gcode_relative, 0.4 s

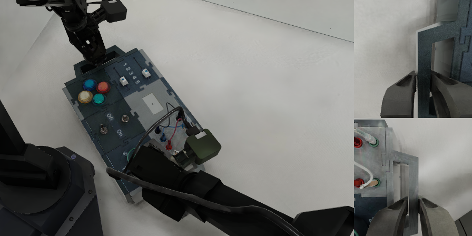R 131 83 82, 18 -11 -98, -47 -88 2, 15. L 316 416 84, 6 -5 -100, -49 -87 2, 14. Camera -16 0 752, 38 21 -90, 48 -88 0

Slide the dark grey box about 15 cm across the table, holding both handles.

T1 G91 G1 X0.5 Y-0.3 Z-8.3 A0.0 B0.0 C0.0 S0.0
T2 G91 G1 X0.5 Y0.2 Z-8.2 A0.0 B0.0 C0.0 S0.0
